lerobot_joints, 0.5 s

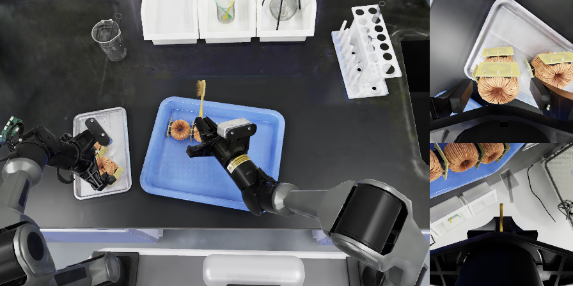R joints 59 114 -50 30 -52 17, 329 85 142, 80 57 -17, -43 75 51, 4. L joints 20 86 -44 -15 50 78, 247 344 75, 14 -15 -98, 75 66 0, 81. Camera 2 4 856, 36 7 -93, 2 -100 -7
{"right_j1.pos": 59.5, "right_j2.pos": 113.6, "right_j3.pos": -50.4, "right_j4.pos": 29.7, "right_j5.pos": -52.3, "right_j6.pos": 17.0, "right_grip.pos": 4, "left_j1.pos": 20.3, "left_j2.pos": 85.8, "left_j3.pos": -43.7, "left_j4.pos": -14.7, "left_j5.pos": 49.9, "left_j6.pos": 78.2, "left_grip.pos": 95}

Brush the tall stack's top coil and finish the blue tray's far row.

{"right_j1.pos": 59.5, "right_j2.pos": 113.6, "right_j3.pos": -50.4, "right_j4.pos": 29.7, "right_j5.pos": -52.3, "right_j6.pos": 17.0, "right_grip.pos": 0, "left_j1.pos": 20.3, "left_j2.pos": 85.8, "left_j3.pos": -43.8, "left_j4.pos": -14.7, "left_j5.pos": 49.8, "left_j6.pos": 78.2, "left_grip.pos": 29}
